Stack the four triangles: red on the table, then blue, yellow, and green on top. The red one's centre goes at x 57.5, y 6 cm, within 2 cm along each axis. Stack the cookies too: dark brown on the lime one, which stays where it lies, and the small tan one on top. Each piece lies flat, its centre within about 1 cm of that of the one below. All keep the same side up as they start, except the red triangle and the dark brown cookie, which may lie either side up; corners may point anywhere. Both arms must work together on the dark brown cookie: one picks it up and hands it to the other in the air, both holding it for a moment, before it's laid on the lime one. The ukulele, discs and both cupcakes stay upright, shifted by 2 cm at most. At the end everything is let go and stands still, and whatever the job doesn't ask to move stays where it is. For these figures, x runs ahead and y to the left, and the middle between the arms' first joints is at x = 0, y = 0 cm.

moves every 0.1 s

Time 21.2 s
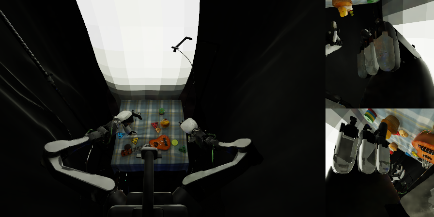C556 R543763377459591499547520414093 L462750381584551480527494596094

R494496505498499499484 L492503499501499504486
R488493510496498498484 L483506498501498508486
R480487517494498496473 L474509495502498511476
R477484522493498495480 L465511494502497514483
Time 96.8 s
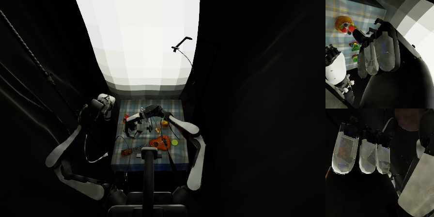C556 R455749363470506405589466470037 L419727389515595474497527596054

R498484504488506502490 L539487504489500494500
R498485505489505502490 L536487504490500495500
R499485504489505502490 L538487504490500495500
R499485505488505502490 L539487503489500494500
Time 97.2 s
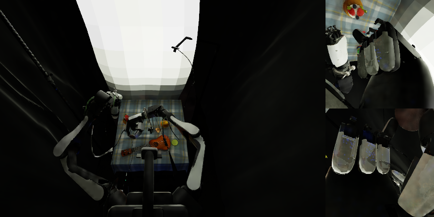C556 R456746363463489408587461470037 L432724389523589460498541591054

R499485504490505502490 L536488502490500495500
R499486505490505502490 L536487503490500495500
R499484505488506502490 L538487502488499494500
R499485505489505502490 L536488502489499495500
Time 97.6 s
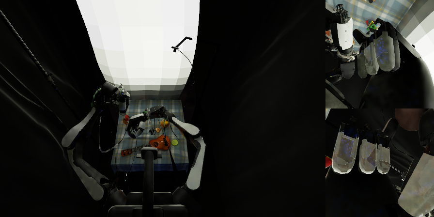C556 R458744363457471415585455473037 L447719389532578446502557582054

R500486505489505502490 L537489502489500495500
R500485506488505502490 L539489500489500494500
R499486505489505502490 L535491500490499495500
R500486506487506502490 L533495497490499496500
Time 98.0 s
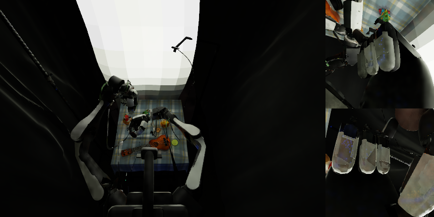C556 R459741364452456424583450476037 L460715389539566436506567574054

R501484506484507502490 L532500493489499496500
R502484506483507502490 L520506495494500498500
R502483505483506503490 L507511500
R502483505482506503490 L501508501
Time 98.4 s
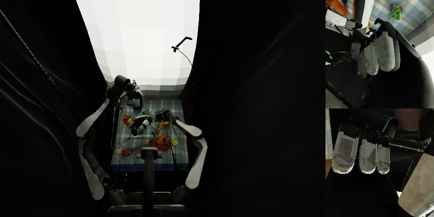C556 R461739366447440440582446481037 L467716387541560431508572569054

R502484505482506502490 L499505501
R502485505482506502490
R502484506482506503490
R502485507482506503490
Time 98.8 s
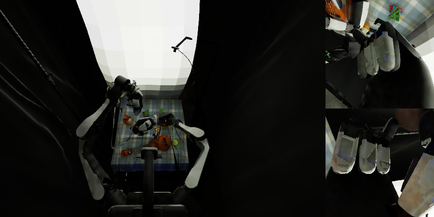C556 R464735368444425466581442492037 L466717387541560431508572568054

R502485506482506502490
R501486506482506502490
R501486506482505503490
R501487507482505504490
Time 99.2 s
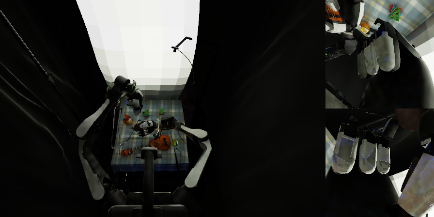C556 R466733370443418492582443502037 L466717387541560432508572569054

R501487507482505504490
R501487507482505503490
R501487507482505503490
R501487507481505504490
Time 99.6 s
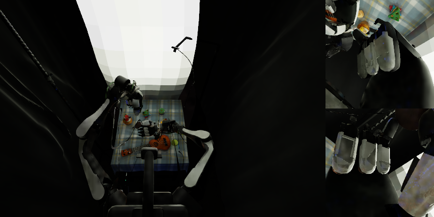C556 R468731372446418518584447512037 L466717387541560432508572569054

R501488507481504504490
R501489506482504504490
R501488507482505504490
R501488507481505504490
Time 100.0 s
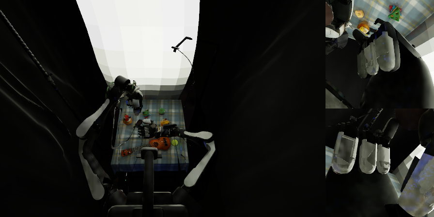C556 R469730375451424543587455520037 L466717387541560432508572569054

R501488507481504504490
R501489507482504504490
R501489507483504504490
R499490504489503503490
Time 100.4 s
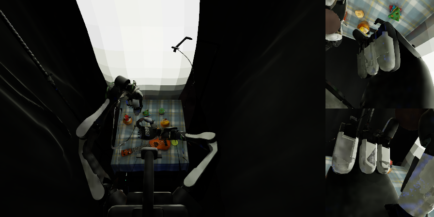C556 R471729377456436563590464526037 L466717387541560432508572569054

R499490504489502503490
R499490506485503503490
R500490506486503503490
R499490503490503503490
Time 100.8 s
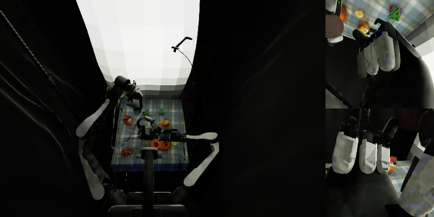C556 R472728379460448575591472529036 L466717387541560432508572569054

R498491502495502502490
R497492501
R497493501
R497493502
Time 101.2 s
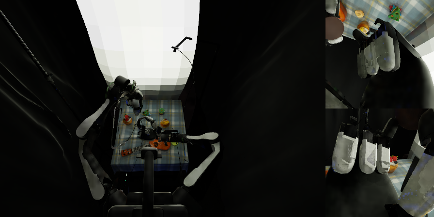C556 R472728379461450577592473529036 L466717387541560432508572569054

R496493502
R497494501
R498496500
R499498500
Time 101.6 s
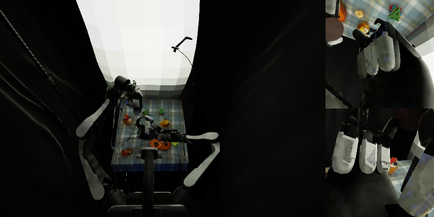C556 R472726379461450577592474529036 L466717387541560432508572569054

hold
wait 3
L505504498
L509508496
L507506496
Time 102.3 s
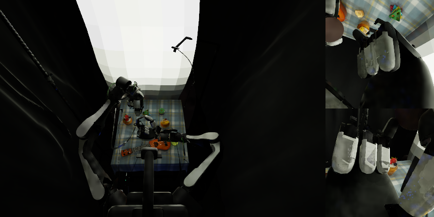C556 R472726380461450577592474529036 L468719387541561432508572569055

L506506495
L506506494
L505506494
L503506494
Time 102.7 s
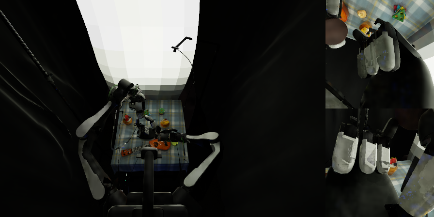C556 R472726380461450577592474529036 L470721385541560432508572569055

L503505495
L502505494
L502504496
L501503496
